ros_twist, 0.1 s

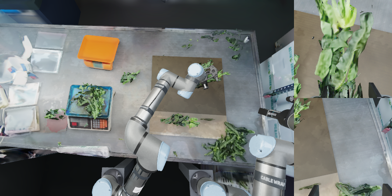R 420 -549 386, 36 -9 -93, -25 -97 0, 87. L 678 -346 123, 11 -45 -88, -97 -24 0, 58. Camera 298 6 1137, 25 6 -97, 1 -100 -5

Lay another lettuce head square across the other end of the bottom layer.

right_twist: {linear: {x: 0.000, y: 0.000, z: 0.000}, angular: {x: 0.00, y: 0.00, z: 0.00}}
right_gripper: {position: 0.088}
left_twist: {linear: {x: 0.126, y: 0.281, z: 0.064}, angular: {x: -0.01, y: 0.01, z: 0.32}}
left_gripper: {position: 0.058}
